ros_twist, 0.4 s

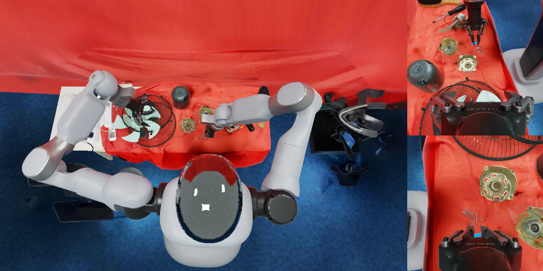R 374 19 15, 0 29 -96, 100 0 0, 14. L 389 271 208, -4 -47 -88, -100 9 0, 100. Camera -33 10 1287, 30 1 -95, 5 -100 0

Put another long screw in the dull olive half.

right_twist: {linear: {x: -0.001, y: -0.001, z: -0.011}, angular: {x: 0.00, y: 0.00, z: 0.00}}
right_gripper: {position: 0.012}
left_twist: {linear: {x: 0.000, y: 0.000, z: 0.000}, angular: {x: 0.00, y: 0.00, z: 0.00}}
left_gripper: {position: 0.099}
